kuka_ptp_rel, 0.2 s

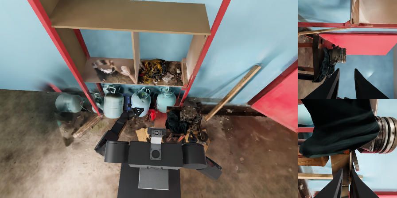R joints 7 34 46 -50 47 -62 9, 305 -346 -3, 100 7 -2, 2 0 100, 14. L joints 12 -25 -30 74 119 -15 -43, 441 107 144, 48 -88 0, 1 0 100, 24. Camera -143 40 1389, 49 1 -87, 6 -100 2

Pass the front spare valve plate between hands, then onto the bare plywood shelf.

R: PTP_REL {A1 0.06, A2 -0.10, A3 0.00, A4 0.23, A5 -0.09, A6 -0.19, A7 -0.12}
R: GRIP(14.9)
L: GRIP(25.2)
